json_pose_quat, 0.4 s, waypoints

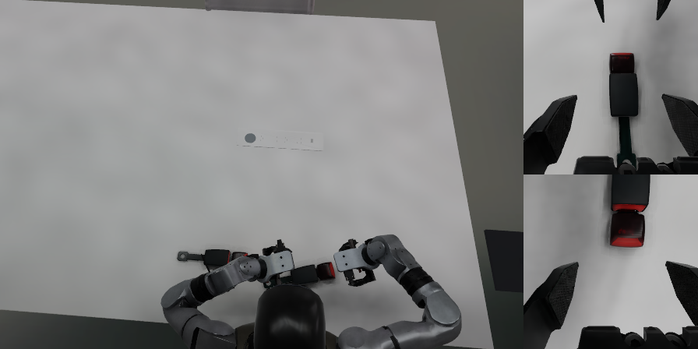R 222 -170 90, -11 37 -92, 96 29 0, 82. L 208 -25 109, 21 -76 -61, -97 -25 -2, 81. Camera -2 51 1121, 43 3 -90, 7 -100 1
{"right": {"position": [0.222, -0.170, 0.090], "rotation": [0.156, -0.585, -0.787, -0.117], "gripper": 0.082}, "left": {"position": [0.208, -0.025, 0.109], "rotation": [0.262, 0.706, -0.554, 0.354], "gripper": 0.081}}

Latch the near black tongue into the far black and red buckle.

{"right": {"position": [0.225, -0.181, 0.090], "rotation": [0.147, -0.600, -0.778, -0.111]}, "left": {"position": [0.208, -0.015, 0.100], "rotation": [0.253, 0.723, -0.549, 0.335], "gripper": 0.082}}
